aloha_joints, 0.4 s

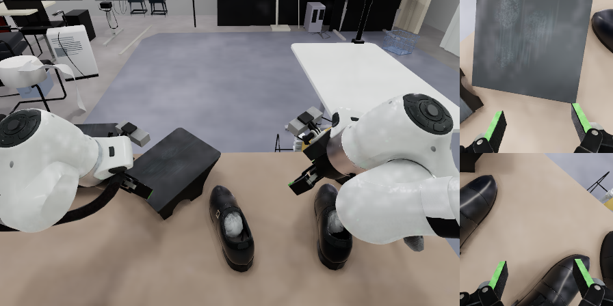R joints 20 -21 5 -156 1 170 -17, 471 -194 157, 52 22 -83, 63 -75 20, 88. L joints -20 -17 0 -156 0 172 15, 487 229 116, 48 -19 -86, -51 -85 -10, 87. Camera -16 1 628, 78 -2 -63, -3 -100 0
[-0.355, -0.297, 0.007, -2.722, 0.005, 2.993, 0.255, 1.00, 0.353, -0.368, 0.085, -2.727, 0.020, 2.969, -0.294, 1.00]

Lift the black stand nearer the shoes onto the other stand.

[-0.443, -0.293, 0.083, -2.740, -0.058, 3.020, 0.340, 0.50, 0.673, -0.290, -0.214, -2.627, 0.360, 2.950, -0.504, 0.50]
